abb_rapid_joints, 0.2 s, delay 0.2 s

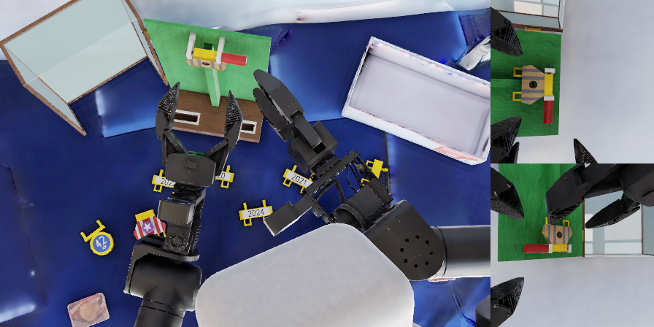R joints -27 -53 80 -140 60 53 1, 431 -26 319, 87 49 0, 0 0 100, 79. L joints 17 9 -21 -103 0 -28 5, 450 54 278, 90 -30 31, -32 -95 2, 81. Camera 151 33 1132, 18 -3 -98, -15 -99 0
T_ROB_R: MoveAbsJ [-27.2,-52.6,80.5,-139.8,60.3,53.0,0.8], vmax, fine, tool0;
T_ROB_R: g_MoveTo 79.4;
T_ROB_L: MoveAbsJ [16.9,9.2,-21.2,-102.8,0.2,-28.2,4.9], vmax, fine, tool0;
T_ROB_L: g_MoveTo 81.2;

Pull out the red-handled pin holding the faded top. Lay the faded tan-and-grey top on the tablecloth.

T_ROB_R: MoveAbsJ [-29.6,-49.2,79.4,-136.6,58.7,52.1,2.4], vmax, fine, tool0;
T_ROB_R: g_MoveTo 39.2;
T_ROB_L: MoveAbsJ [13.4,8.5,-21.4,-102.1,-0.1,-25.0,4.8], vmax, fine, tool0;
T_ROB_L: g_MoveTo 81.1;
